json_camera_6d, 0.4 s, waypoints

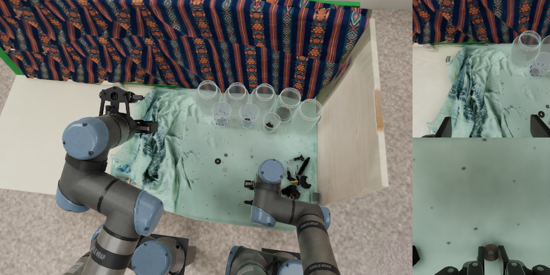R 212 207 1152, 5 35 94, -99 -10 10, 19. L -202 -42 845, 9 -14 99, 99 8 -8, 87. Camera 1186, -6 -35 -93
{"right": {"position": [0.212, 0.207, 1.152], "rotation": [-0.129, 0.932, -0.340, -0.990, -0.102, 0.095], "gripper": 0.019}, "left": {"position": [-0.202, -0.042, 0.845], "rotation": [0.070, -0.986, -0.150, 0.994, 0.082, -0.075], "gripper": 0.087}}

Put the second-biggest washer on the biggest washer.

{"right": {"position": [0.098, 0.124, 1.180], "rotation": [-0.128, 0.932, -0.340, -0.990, -0.101, 0.096], "gripper": 0.000}, "left": {"position": [-0.202, -0.042, 0.845], "rotation": [0.070, -0.986, -0.150, 0.994, 0.082, -0.075], "gripper": 0.087}}
